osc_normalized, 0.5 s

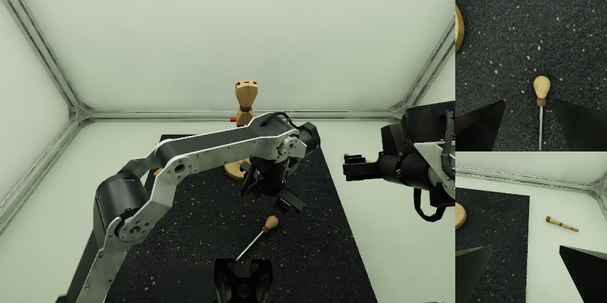R 295 -279 211, 71 -3 -70, 4 -100 9, 76. L 267 -69 95, 9 -4 -100, -68 -73 -3, 54. Camera -44 9 591, 70 4 -71, 3 -100 -3

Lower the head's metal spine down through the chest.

[-0.153, -0.220, -0.039, 0.065, 0.174, -0.044, -0.73, -0.052, -0.064, -0.148, 0.071, -0.021, 0.028, -0.22]
